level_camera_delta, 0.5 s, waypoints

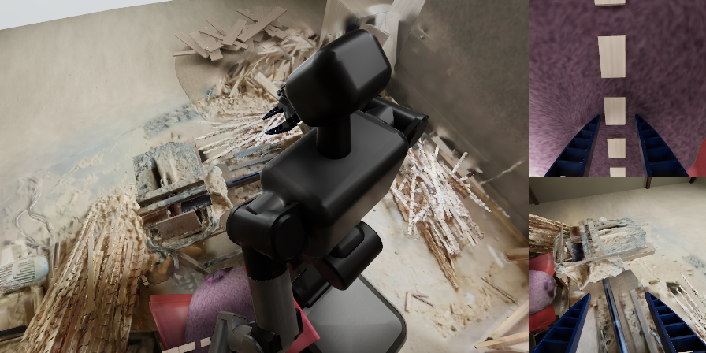R 10 752 696, -86 50 -11, -13 1 99, 69. L -123 1209 10, 2 100 0, 27 -1 -96, 44. Camera 1017, 0 85 52, 100 0 0

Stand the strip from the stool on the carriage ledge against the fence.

R500500500500500500501 L500506500500500500456
